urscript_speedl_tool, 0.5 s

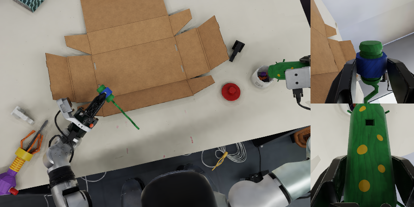R 401 785 317, -7 89 45, -17 -46 87, 50. L -142 815 256, 61 -21 76, 11 -93 -34, 33. Camera 933, 0 96 27, 100 0 0

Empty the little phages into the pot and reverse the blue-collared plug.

speedl(in_tool([0.047, 0.045, -0.004, 0.19, -0.29, -0.60]), a=5) # right
rq_move(229) # right
speedl(in_tool([0.000, 0.000, 0.000, 0.00, 0.00, 0.00]), a=5) # left
rq_move(255) # left
